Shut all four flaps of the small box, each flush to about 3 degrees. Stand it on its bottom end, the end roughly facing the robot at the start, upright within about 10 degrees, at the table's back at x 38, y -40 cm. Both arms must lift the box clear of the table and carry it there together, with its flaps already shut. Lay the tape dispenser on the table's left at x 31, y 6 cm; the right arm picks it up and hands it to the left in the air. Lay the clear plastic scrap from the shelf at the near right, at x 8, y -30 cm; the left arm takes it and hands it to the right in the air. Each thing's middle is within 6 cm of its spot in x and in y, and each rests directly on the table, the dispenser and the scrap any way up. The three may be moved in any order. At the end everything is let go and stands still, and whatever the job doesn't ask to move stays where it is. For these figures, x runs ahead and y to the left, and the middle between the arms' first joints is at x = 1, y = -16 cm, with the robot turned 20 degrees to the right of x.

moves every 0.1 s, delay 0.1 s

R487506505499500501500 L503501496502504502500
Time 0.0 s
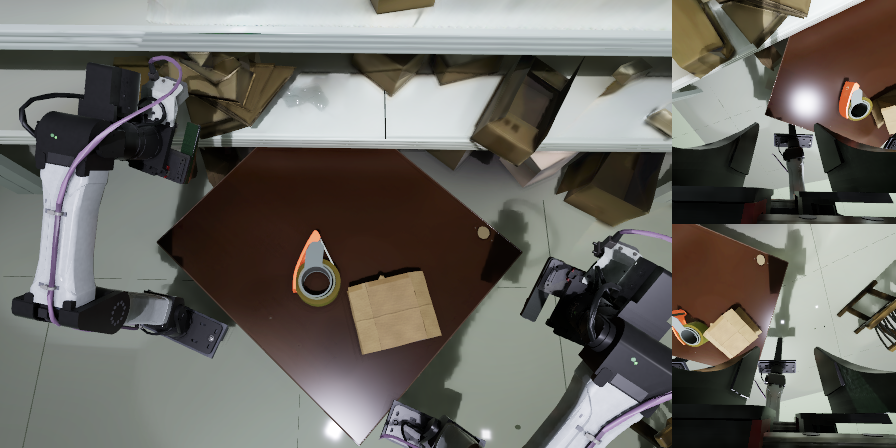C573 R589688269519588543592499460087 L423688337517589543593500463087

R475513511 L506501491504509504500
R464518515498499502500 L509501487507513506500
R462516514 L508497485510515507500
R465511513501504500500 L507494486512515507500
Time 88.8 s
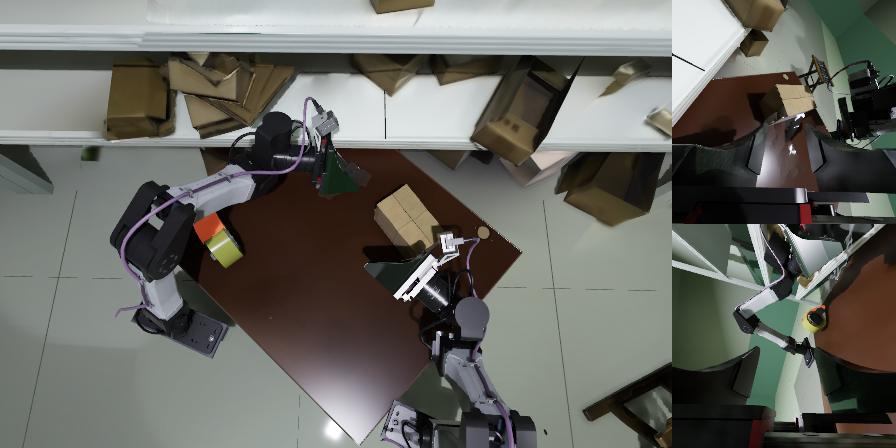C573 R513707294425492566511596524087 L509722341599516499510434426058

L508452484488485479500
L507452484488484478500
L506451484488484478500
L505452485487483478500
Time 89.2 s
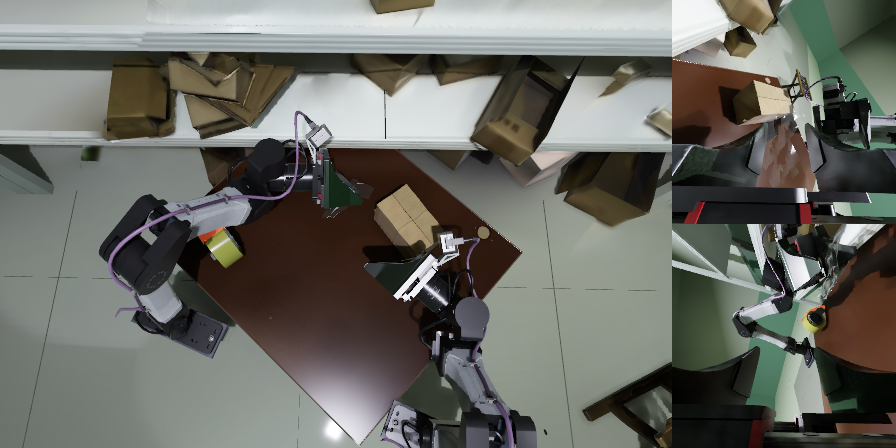C573 R513707294425492566511596524087 L510717330600507506509418443058

L504451485487483477500
L502451487488483477500
L501453491490483478500
L500455496492484480500
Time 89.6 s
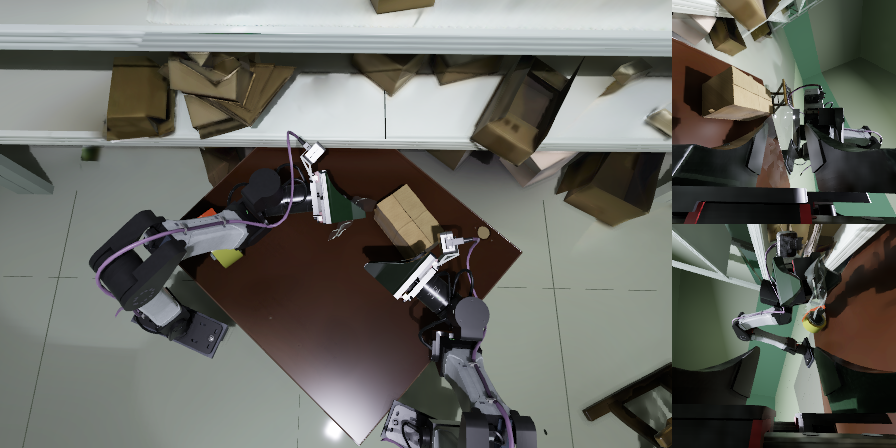C573 R513707294425492566511596524087 L512713321599500514505408462058

L499459503497486482500
L498462505499487484500
L497465504499488485500
L497466501500489485500
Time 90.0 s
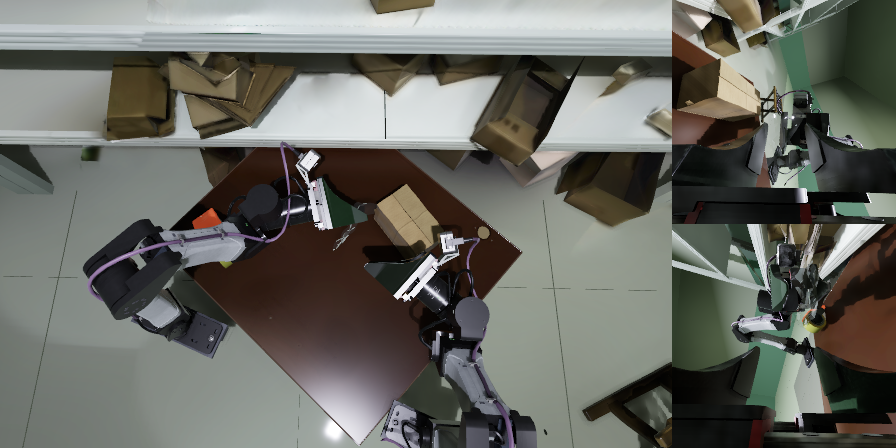C573 R513707294425492566511596524087 L512710319598496521503404471058

L497465500501490485500
L497465502501489485500
L497465502501489486500
L496465501501490486500
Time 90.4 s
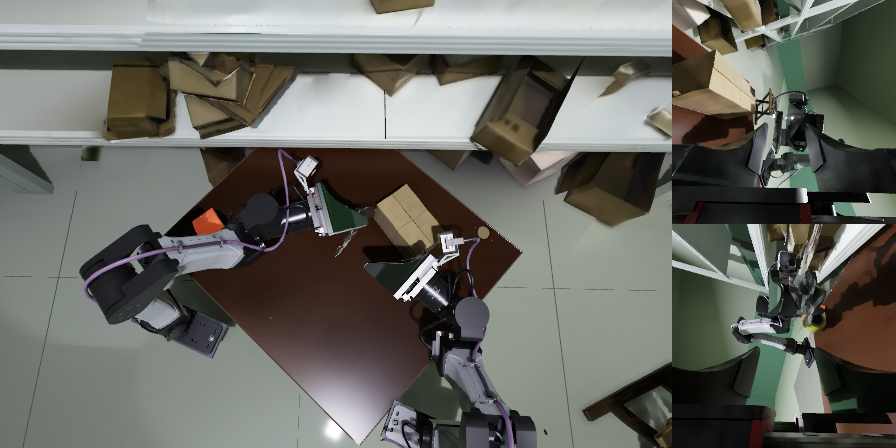C573 R513707294425492566511596524087 L512708316597495525501402478058

L496467504503491486500
L496470507504491488500
L496472508506492488500
L496473507506493489500
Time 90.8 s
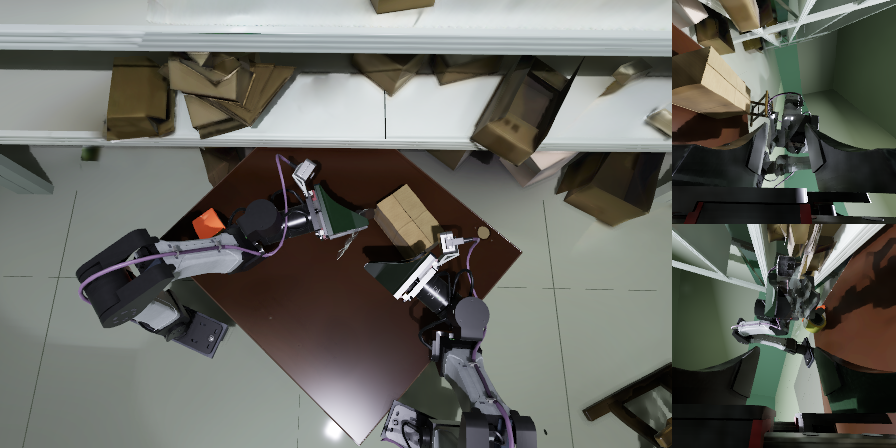C573 R513707294425492566511596524087 L512707315596494527499402481058

L496473506507493489500
L496473506506493489500
L496474506506494490500
L496477505506495491500
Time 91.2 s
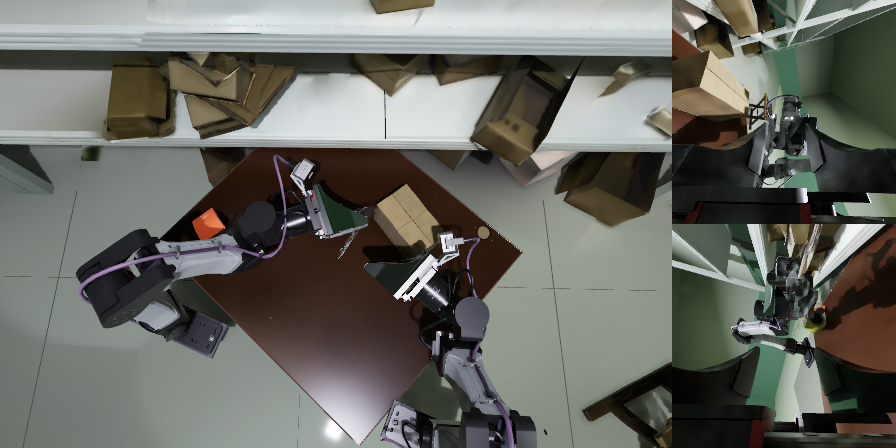C573 R513707294425492566511596524087 L512705316595490531497402479058

L497481503505497493500
L498486501504499495500
L499492500502500497500
L500496499
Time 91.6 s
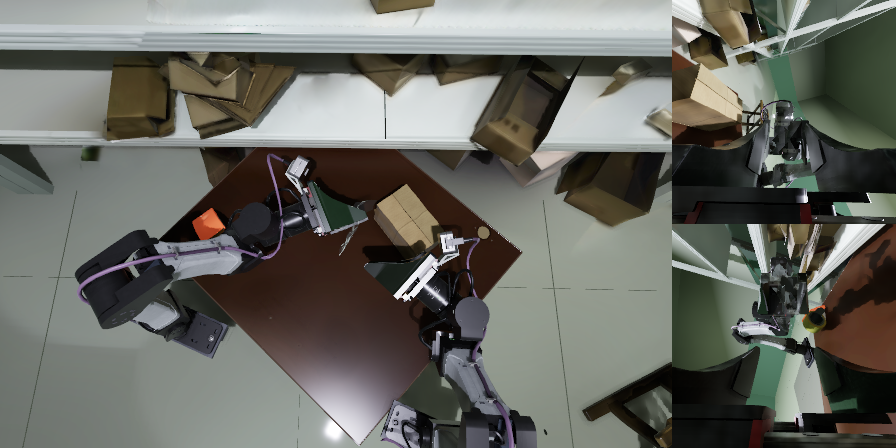C573 R513707294425492566511596524087 L511700317593483533491403475058

hold
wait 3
R491495507
R482490514
R483489515
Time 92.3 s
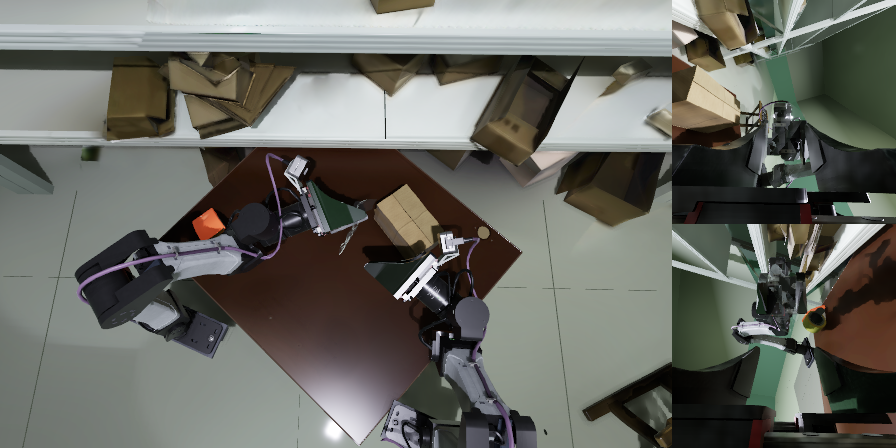C573 R512706294424491565511596525087 L511700317593482533491404475058

R482492519
R485499521498503500500
R484502523497503500500
R489504519497503500500
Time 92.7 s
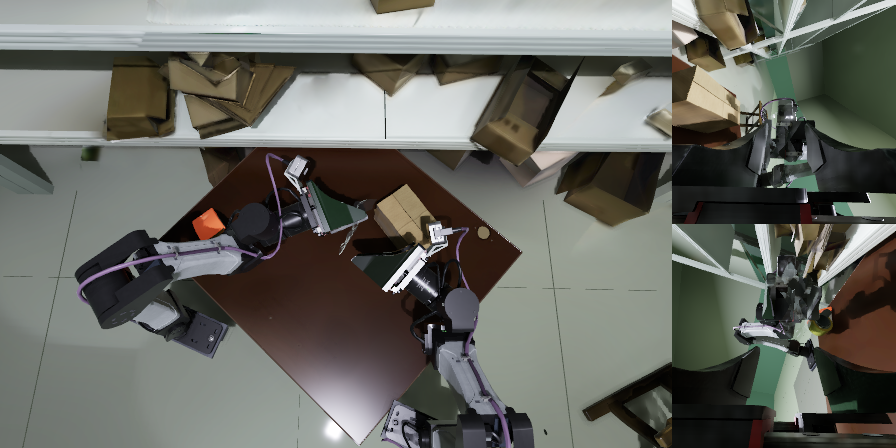C573 R506703297423490563510596527087 L511700317593482533491404475058

R491504518497503499500
R492504516498503499500
R490503516498503499500
R490504515498503499500
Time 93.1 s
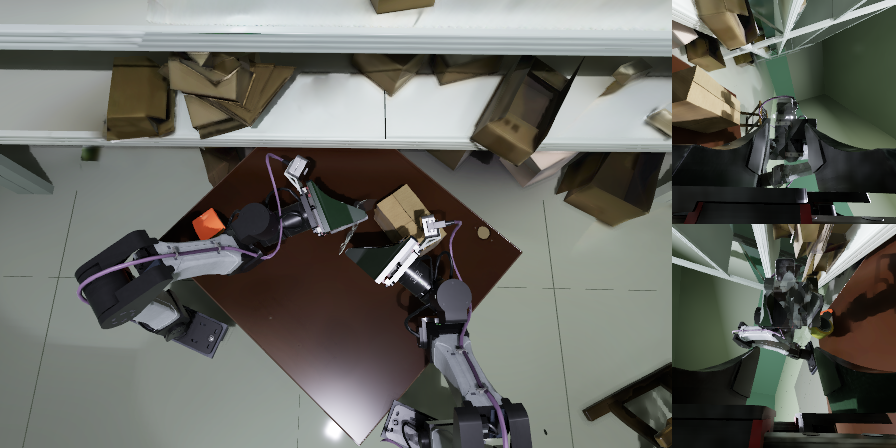C573 R504703300424490564510596526087 L511700317593482533491404475058

R491504515498503499500
R491504516
R491504515
R493505513
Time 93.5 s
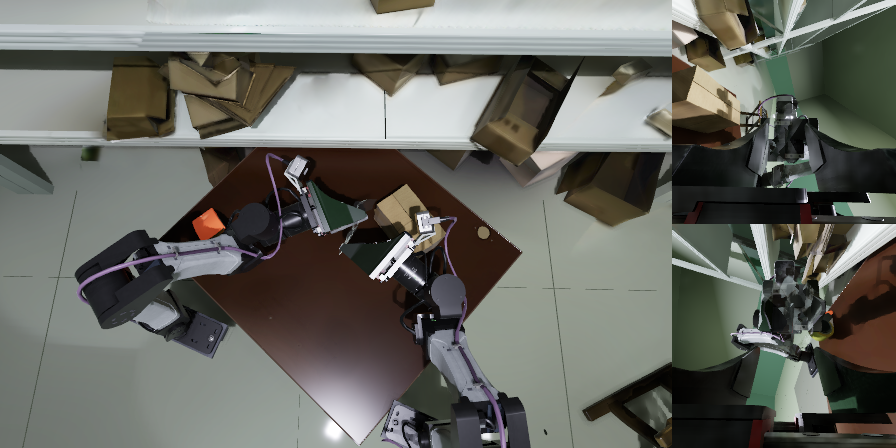C573 R502703302424490564510596526087 L511700317593482533491404475058

R495504510
R497505509498502499494
R497504509498502499494
R497504509499501499488
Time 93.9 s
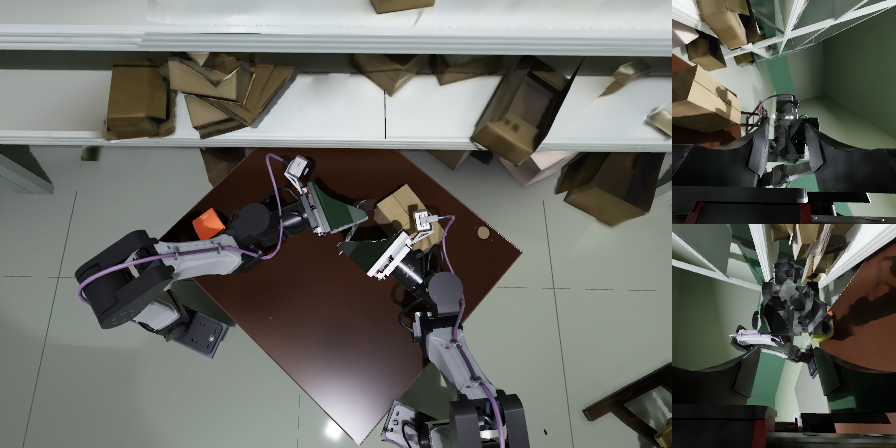C573 R501703303424491565510596526081 L511700317593483533491404475058

R497504509499501499488
R497503507499501500488
R498500503500501500488
R499499501500501500488
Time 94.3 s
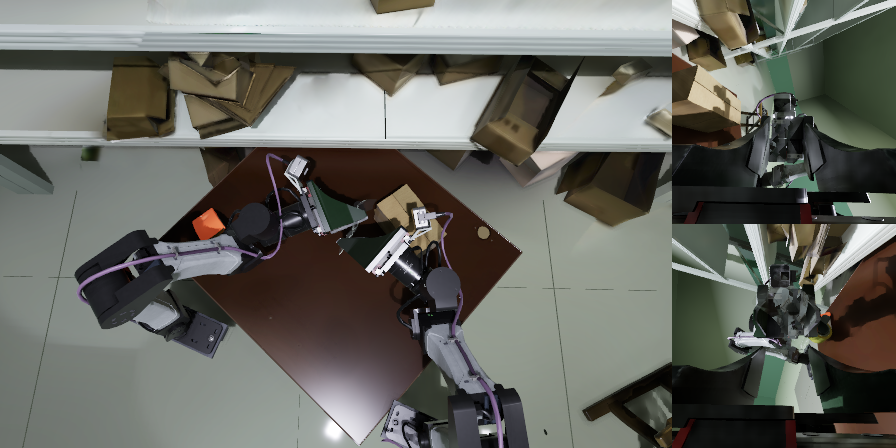C573 R501704305425492565511596524067 L511700317593483533491404475058

R499498500501500500488
R499497500501500500488
R499497500501500500494
R499497500501500500494
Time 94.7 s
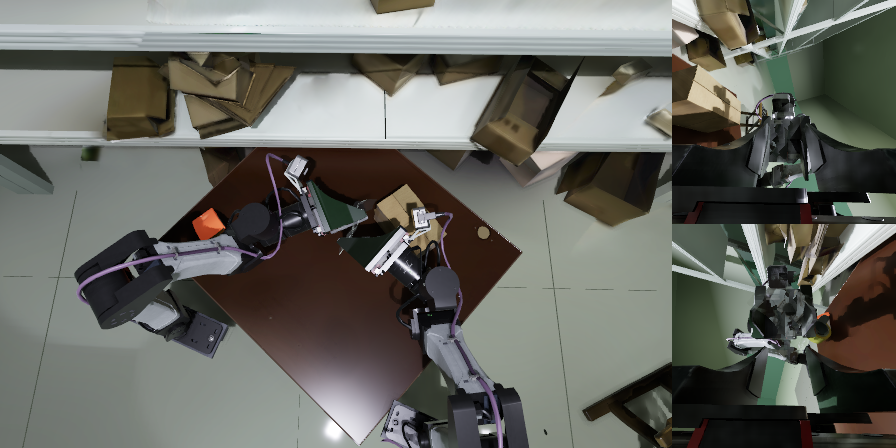C573 R501705305425493566511597523061 L511700317593483533491404475058

R499497500501500500494
R499497500501500500504
R499497499
R499498499
R499498499
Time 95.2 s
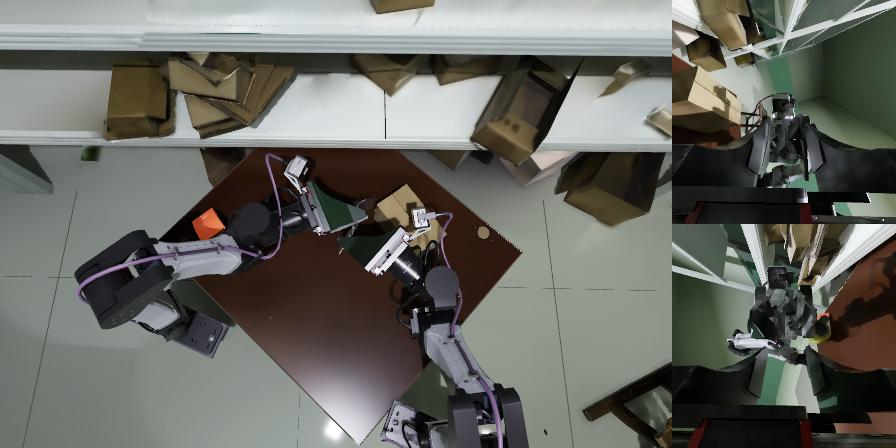C573 R501704305425493566511597523061 L511700317593483533491404475058

R500498499
R500498499
R500498499
R500498499
R500498499
R500498499
R500498499
R500498499
R500499499 L500501499500500500530
R500499499 L500501499500500500530
R500499499 L500501500500500500520
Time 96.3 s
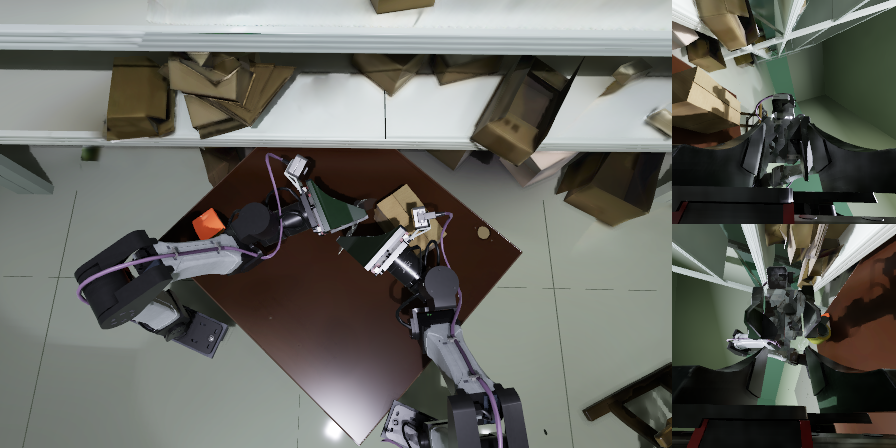C573 R500704305425492566512596524061 L512699317593483533491404475086

R501501498
R501501498 L499501501
R501501498 L499501501
R501501498 L499501501
R501501499 L485504496
R501502499 L471507491
R503510490495500494500 L459509485
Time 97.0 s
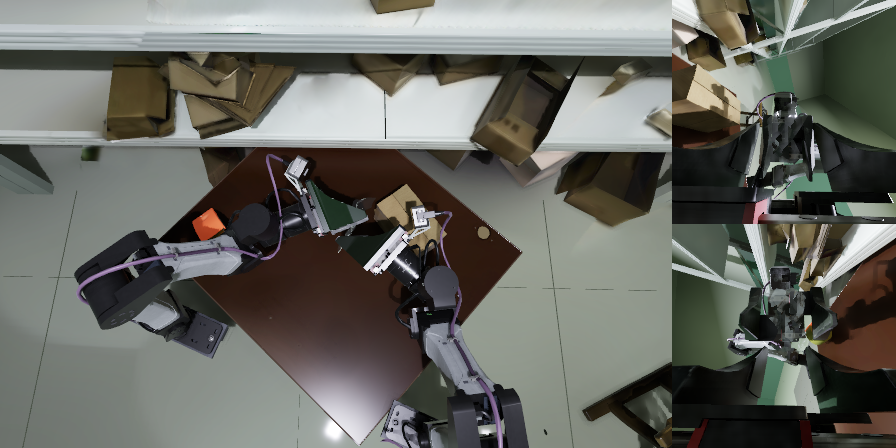C573 R500703305425492566512596525061 L510701316593484533492403476087

R505518481491500488500 L454502485
R506527473486501482500 L454499484502500497500
R506540471482501479500 L455499483502501497500
R507553471477501476500 L469497487502501497500
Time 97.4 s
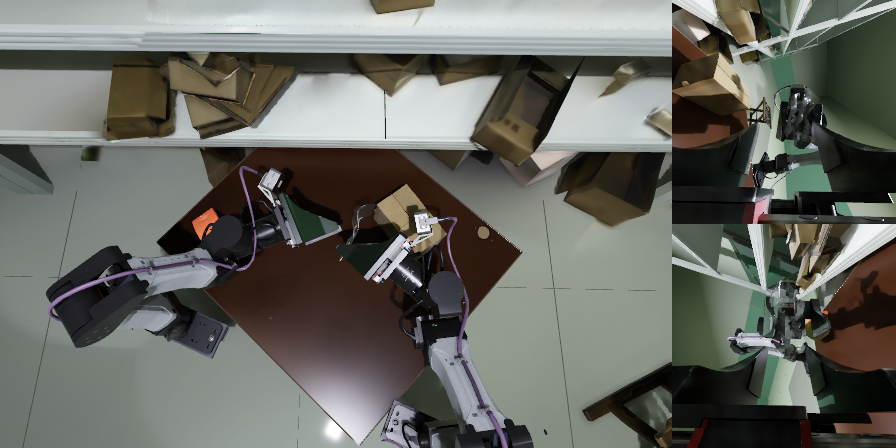C573 R501700298425500566522594525061 L495705311593486534494403476087

R507562471474502475500 L483496492502502497500
R507562470473502475500 L494498495501502498500
R508556469475502474500 L495500497
R509550469476502474500 L495500498
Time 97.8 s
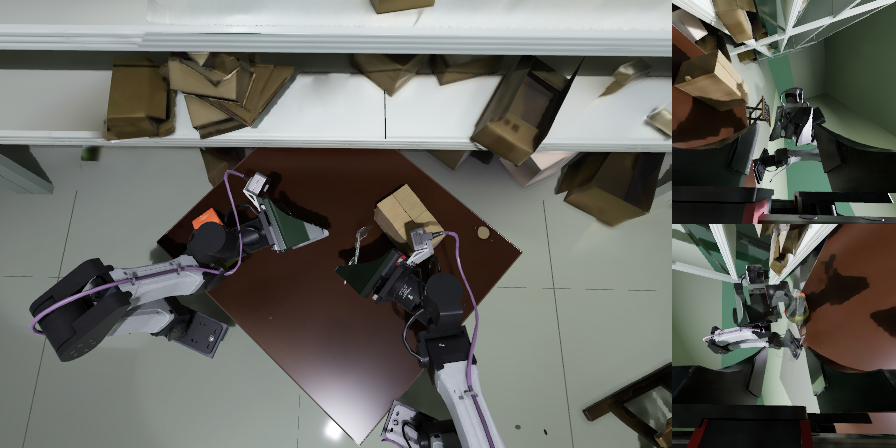C573 R502712289428528563542590508061 L492704310593484532492404475087

R510544468478502474500 L495500499
R511542467479502474500 L496500500
R513542465479503474500 L498498500
R514541465479503474500 L499498499
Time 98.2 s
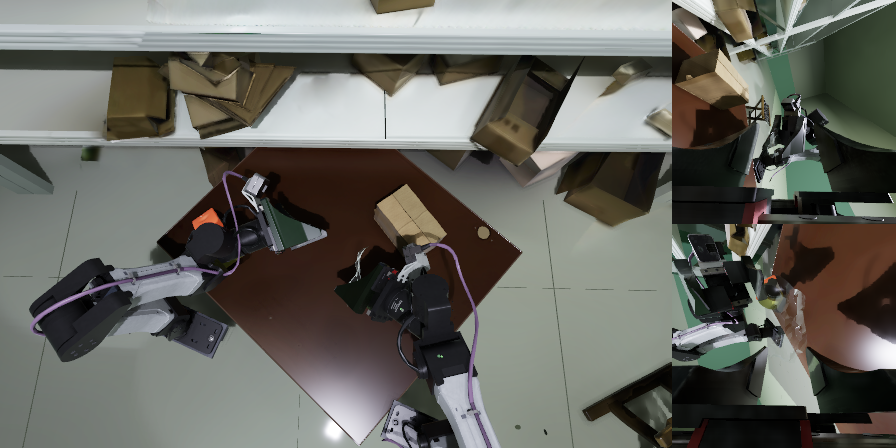C573 R503720282436550558559581496061 L491704310593483532492404475087

R515538465480503473500
R516536465481503473500
R517535465481503473500
R518535464481503473500
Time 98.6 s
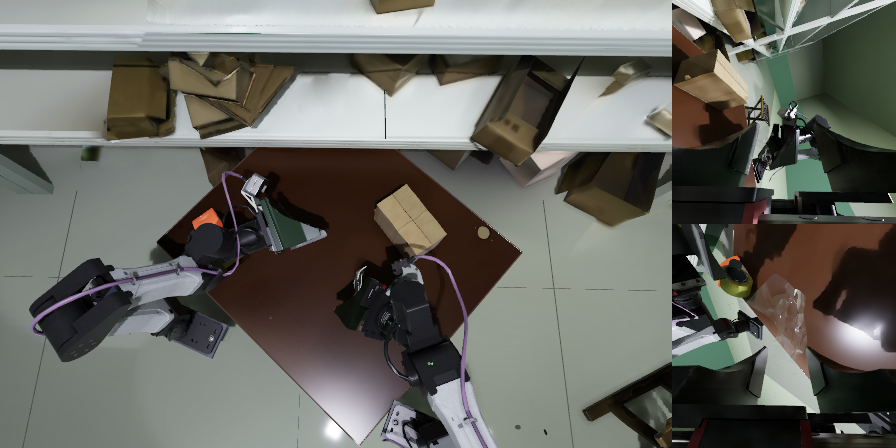C573 R504730271451573548577562484061 L491704309593483532491404475087

R519534464481503473500
R520535464480504472500
R521536464479505472500
R521535463479506472500
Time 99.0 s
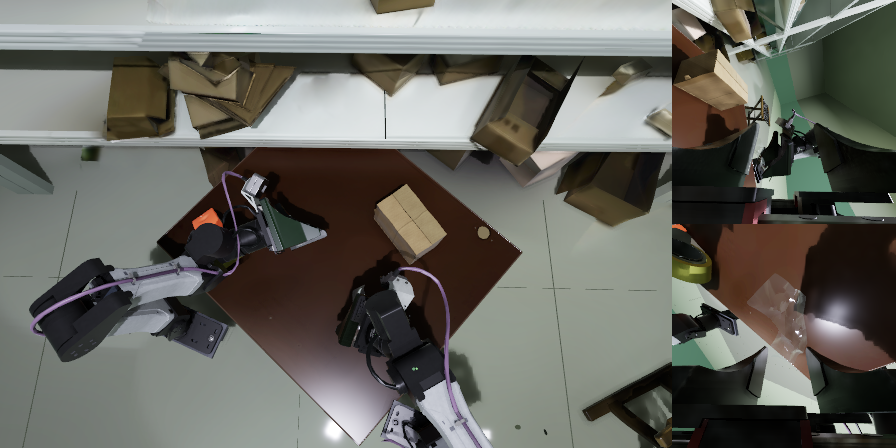C573 R506737262468587537589541480061 L491704309593483532491404475087

R522533463480506472500
R522532464481506472500
R523530466482507473500
R521522474486507478500
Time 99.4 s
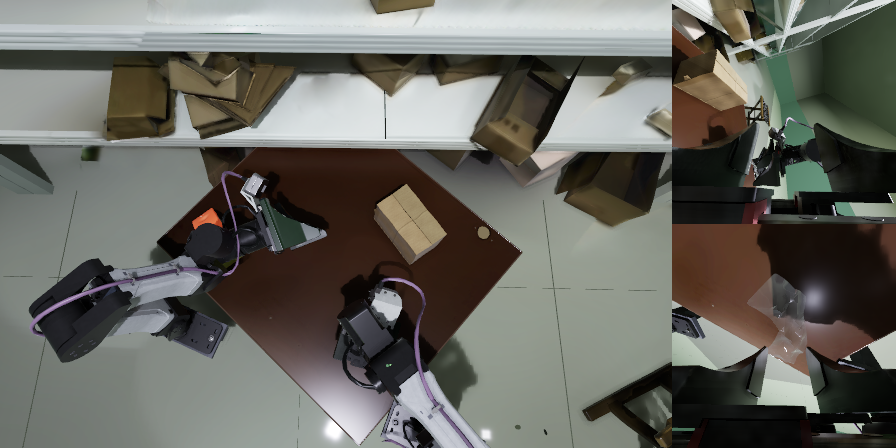C573 R507746253487596523595519475061 L491703309593483532491404474087

R521520480489506482500
R519519485492505485500
R517521485492504486500
R517519485492504487500
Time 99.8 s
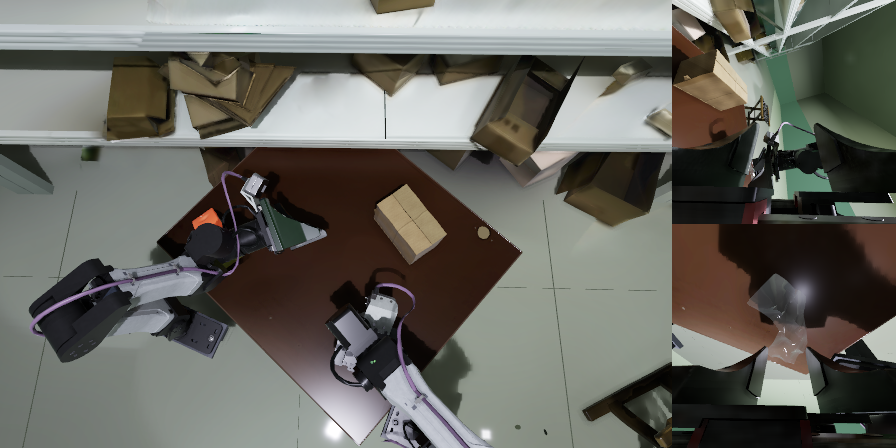C573 R508749251495598520596510473061 L491703309593483532491404474087

R517520486493504489500
R517520487494503490500
R517521487494503490500
R516521488494503491500
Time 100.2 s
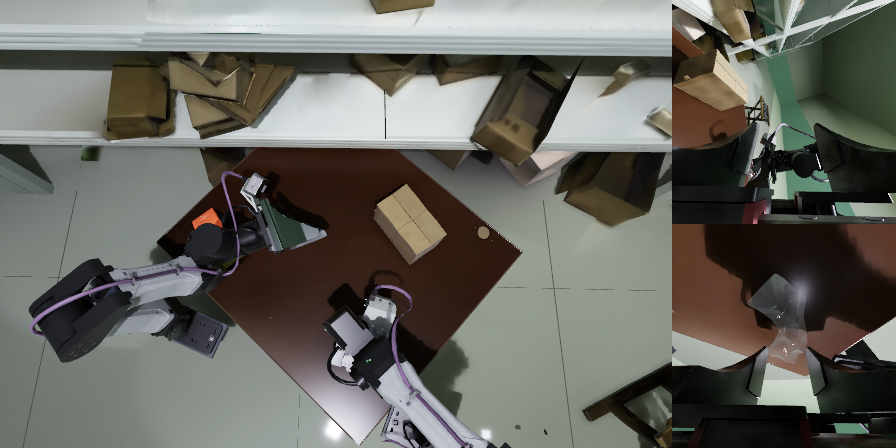C573 R509752250498598518596508472061 L491703309593483532491404474087

R516521488494503491500
R516521488494502491500
R516518489494502491500
R516515488494502491500
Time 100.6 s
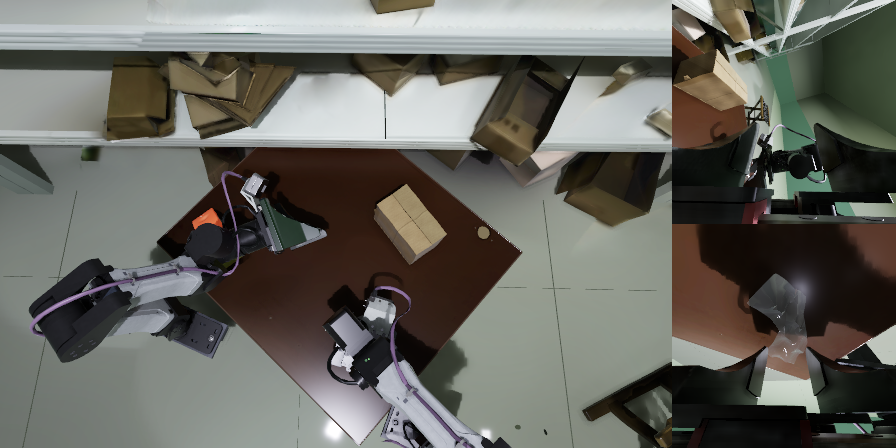C573 R508755250497598518596508471061 L491703309593483532491404474087

R516513488494502491527
R517513487494502491527
R517513487494502490518
R517513486493502490500
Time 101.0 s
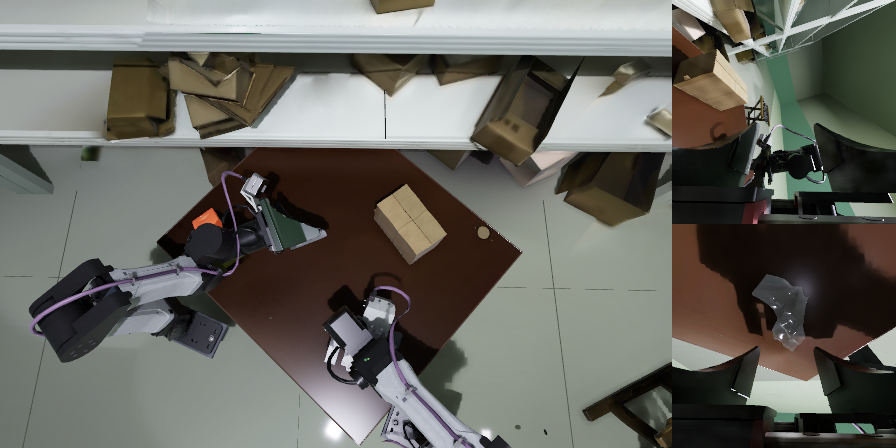C573 R508756250498598518596507471087 L491703309593483532491404474087

R515510488494502492500
R513506489495502494500
R509502492497501495500
R506501495498501497500
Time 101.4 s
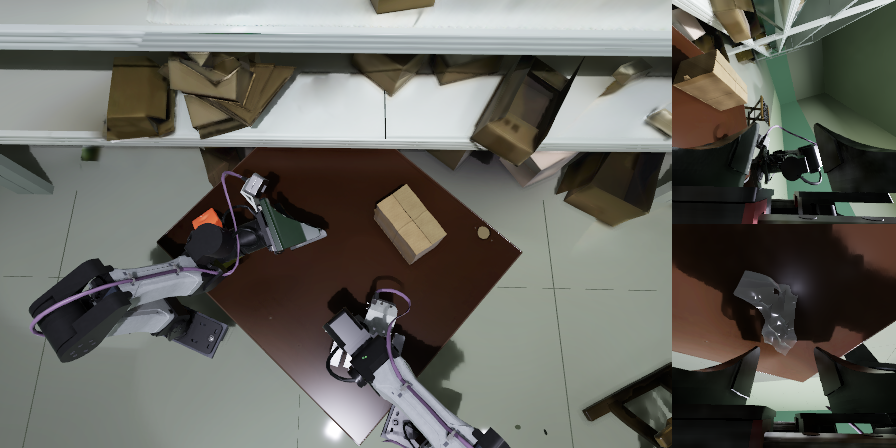C573 R512758248504599514595501470087 L491703309593483532491404474087

R503500497
hold
hold
hold
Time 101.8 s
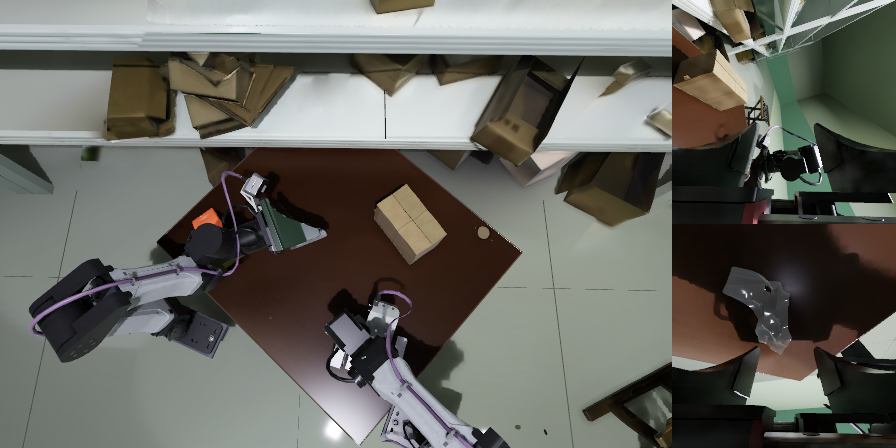C573 R512758247506599513595499469087 L491703309593483532491404474087

hold
R498478499
R498457497
R496437498
R494426499503500503500
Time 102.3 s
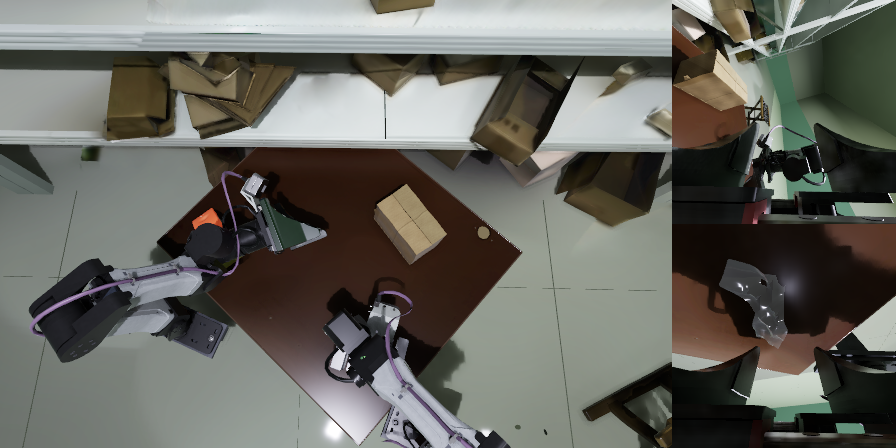C573 R513753246507599511595497469087 L491703309593483532491404475087

R499447495
R504471492
R507489492498500498500
R503492497
